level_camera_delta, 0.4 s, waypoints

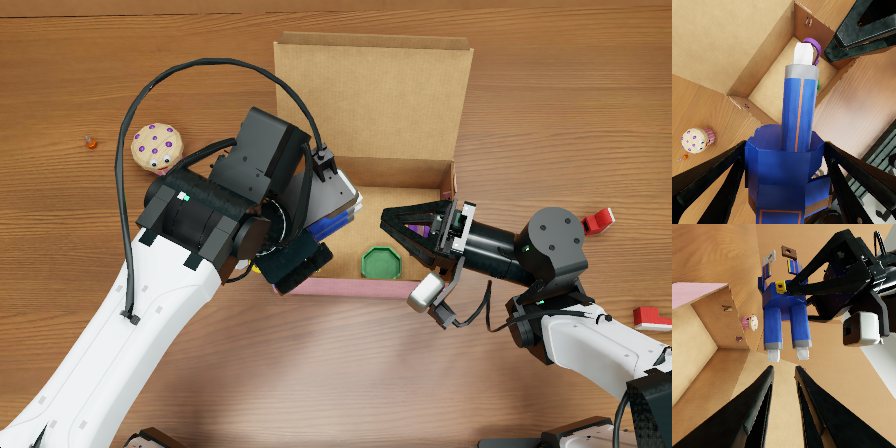R 68 692 263, -95 2 32, -3 -100 -3, 20. L -48 678 243, 23 93 28, 58 9 -81, 74. Camera 902, 0 94 35, 100 0 0

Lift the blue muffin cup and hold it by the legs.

R493501487516487498499 L500500500500500500459
